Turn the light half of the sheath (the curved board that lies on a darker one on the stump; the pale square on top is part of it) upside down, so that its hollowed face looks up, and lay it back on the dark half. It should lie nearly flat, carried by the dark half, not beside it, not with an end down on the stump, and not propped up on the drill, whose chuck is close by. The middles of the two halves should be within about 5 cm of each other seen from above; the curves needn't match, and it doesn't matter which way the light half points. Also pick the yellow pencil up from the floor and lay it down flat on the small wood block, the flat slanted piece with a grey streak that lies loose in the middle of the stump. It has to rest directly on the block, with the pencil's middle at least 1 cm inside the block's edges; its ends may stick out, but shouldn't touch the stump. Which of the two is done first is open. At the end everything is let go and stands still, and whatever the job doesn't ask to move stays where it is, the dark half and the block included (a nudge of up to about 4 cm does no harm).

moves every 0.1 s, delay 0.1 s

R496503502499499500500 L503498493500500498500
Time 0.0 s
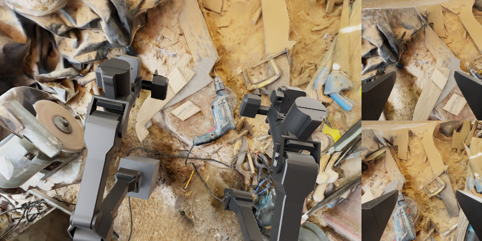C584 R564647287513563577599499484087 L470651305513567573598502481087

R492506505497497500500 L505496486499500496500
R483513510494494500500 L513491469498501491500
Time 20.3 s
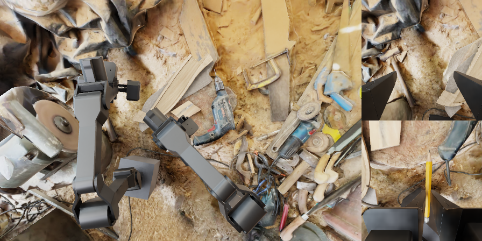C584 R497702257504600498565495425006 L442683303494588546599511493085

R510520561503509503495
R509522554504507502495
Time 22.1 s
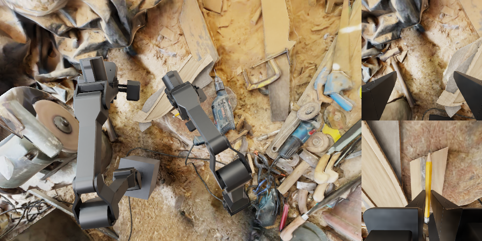C584 R504716285501600503553503415006 L442683303494588546599511492085

R505516502
R502511501
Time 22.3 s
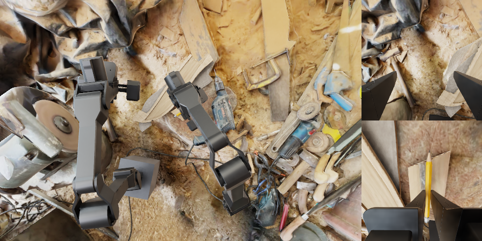C584 R505720286501600504552503415006 L442683303494588546599511492085

R501507500
R500503500
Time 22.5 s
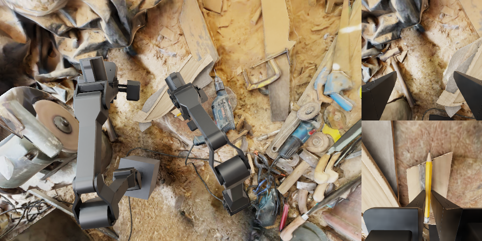C584 R505722286501600504552503415006 L442683303494588546599511492085

R500501500
R500500500500500499517
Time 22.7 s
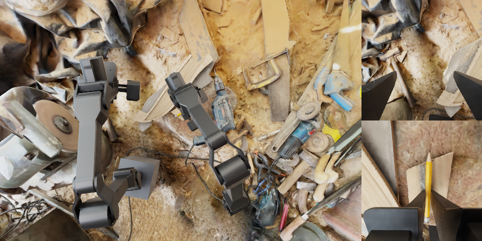C584 R505722286501600504552503415006 L442683303494588546599511492085

R500500500500500499517
R500500500500500500515
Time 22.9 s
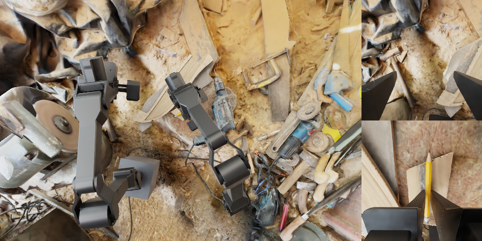C584 R505722286502600504552502415016 L442683303494588546599511492085

hold
hold
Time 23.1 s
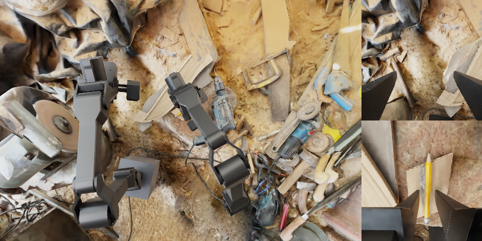C584 R506722286502600504552502415022 L442683303494588546599511492085

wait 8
R500497500
R500493500
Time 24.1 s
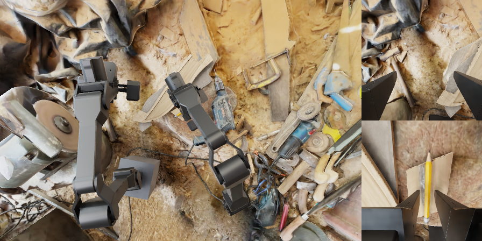C584 R505722286502600504552502415022 L442683303494588546599511492085

R502479501503499501540
R505467501505498501540
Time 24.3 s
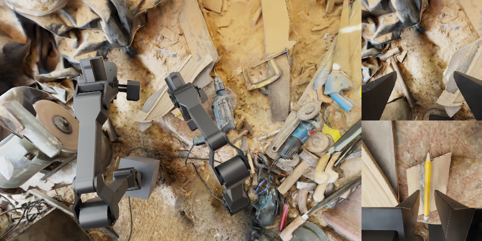C584 R505720286502600504552503415029 L442683303494588546599511492085

R516452501509496502540
R526444499512494503528
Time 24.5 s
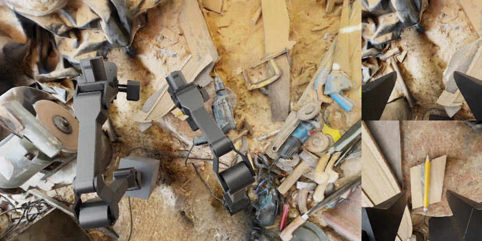C584 R507712286500600508554507416064 L442683303494588546599511492085

R540440497515493503515
R548442494516493503500
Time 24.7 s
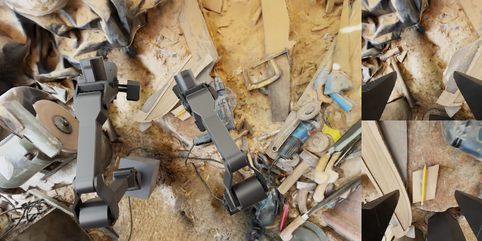C584 R513700286497598518557516420084 L442683303494588546599511492085

R547449492515494501500
R542457492514495500500
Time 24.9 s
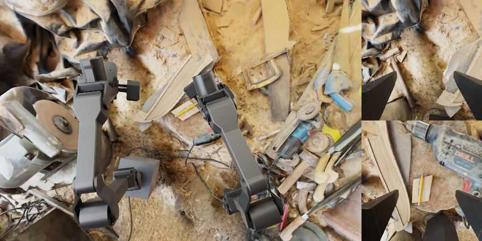C584 R523689285495596528561525425086 L442683303494588546599511492085

R529471494510497500500
R520481496507499501500
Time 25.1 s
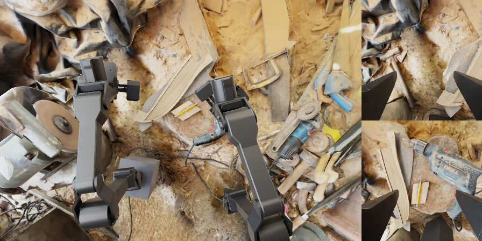C584 R531680284494593536563532429086 L442683303494588546599511492085

R507492497503499500500
R502498499
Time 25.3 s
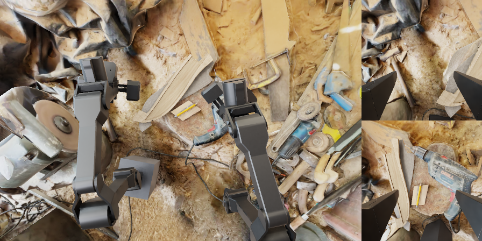C584 R534677283493591540563535431086 L442683303494588546599511492085

hold
hold
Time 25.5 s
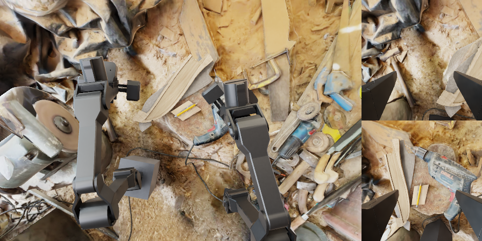C584 R534677283493591540563536431086 L442683303494588546599511492085

hold
hold
